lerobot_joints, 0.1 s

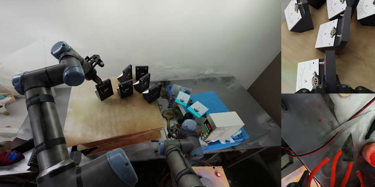R joints -93 -102 -121 -46 90 -57, 465 -302 48, 0 0 -100, 80 -60 0, 85. L joints -68 -119 -41 -104 66 75, 738 170 453, 25 -34 -91, -82 -57 -1, 16. Camera 144 5 1002, 67 -7 -74, -11 -99 0
{"right_j1.pos": -93.5, "right_j2.pos": -102.4, "right_j3.pos": -121.4, "right_j4.pos": -46.2, "right_j5.pos": 90.1, "right_j6.pos": -57.4, "right_grip.pos": 97, "left_j1.pos": -68.1, "left_j2.pos": -118.7, "left_j3.pos": -40.7, "left_j4.pos": -104.1, "left_j5.pos": 65.9, "left_j6.pos": 74.8, "left_grip.pos": 18}

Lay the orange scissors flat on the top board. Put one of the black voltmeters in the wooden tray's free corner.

{"right_j1.pos": -93.6, "right_j2.pos": -99.0, "right_j3.pos": -119.9, "right_j4.pos": -51.2, "right_j5.pos": 90.1, "right_j6.pos": -57.5, "right_grip.pos": 52, "left_j1.pos": -65.3, "left_j2.pos": -115.8, "left_j3.pos": -44.2, "left_j4.pos": -103.9, "left_j5.pos": 65.8, "left_j6.pos": 75.7, "left_grip.pos": 0}
